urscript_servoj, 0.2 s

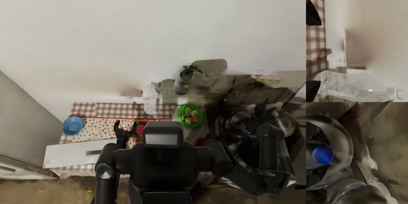R joints 32 -48 -47 -109 -91 63 -38, 333 -602 231, 48 -28 -84, -49 -87 0, 40. L joints 38 10 0 -116 7 -1 -3, 375 220 178, 95 -14 -27, -14 -99 1, 105. Camera -155 39 1399, 49 -1 -87, -2 -100 -1
servoj([0.5510, -0.8378, -0.8125, -1.8946, -1.5836, 1.0978, -0.6585]) # right
rq_move(159) # right
servoj([0.6601, 0.1792, -0.0038, -2.0325, 0.1214, -0.0184, -0.0535]) # left
rq_move(0) # left

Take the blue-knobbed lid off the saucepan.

servoj([0.5458, -0.8573, -0.8590, -1.8997, -1.6647, 1.1432, -0.7185]) # right
rq_move(255) # right
